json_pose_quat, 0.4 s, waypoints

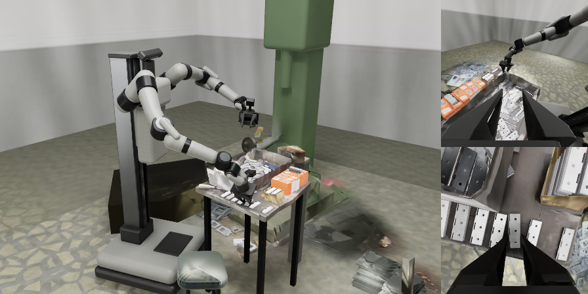R 544 -159 14, 9 40 -91, 99 -11 5, 26. L 432 168 259, 14 -96 -23, -98 -17 9, 36. Camera 985 -1639 832, -34 88 -34, 93 36 0
{"right": {"position": [0.544, -0.159, 0.014], "rotation": [0.119, -0.723, -0.658, -0.171], "gripper": 0.026}, "left": {"position": [0.432, 0.168, 0.259], "rotation": [0.425, 0.617, -0.486, 0.451], "gripper": 0.036}}

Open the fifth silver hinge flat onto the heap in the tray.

{"right": {"position": [0.545, -0.159, 0.011], "rotation": [0.118, -0.721, -0.660, -0.174], "gripper": 0.027}, "left": {"rotation": [0.424, 0.616, -0.487, 0.452]}}
